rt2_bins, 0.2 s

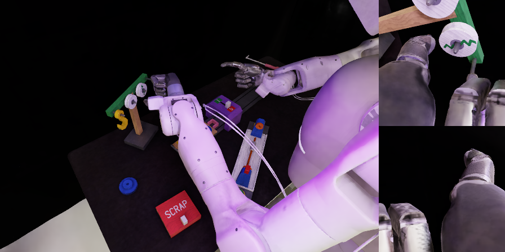R 547 -71 200, 46 87 17, -74 26 62, 94, tips -69 -40 198, -70 -149 198, -28 -77 100, -9 -79 93, 10 -87 83. L 585 271 239, 89 40 -22, 45 -82 35, 60, tips -57 62 199, -57 135 200, -23 75 103, -3 77 97, 16 85 87. Camera 59 525 703, 52 -42 -75, -63 -78 -1

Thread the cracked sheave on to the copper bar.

0 128 128 128 128 128 128 0 128 128 128 128 128 128 128 128 128 128 128 128 128 128 128 132 131 128 128 123 130 89 128 128 128 128 128 128 128 128 128 128 128 128 128 128 128
